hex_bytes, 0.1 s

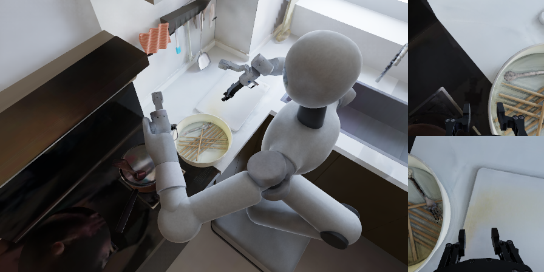R 108 941 840, -56 83 7, 30 13 94, 36. L -170 934 628, -8 88 47, 96 -6 27, 37. Camera 1105, 0 84 54, 100 0 0

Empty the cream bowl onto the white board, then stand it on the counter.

7F47A78467F57E180E80B7D481682F7CB78D81D806
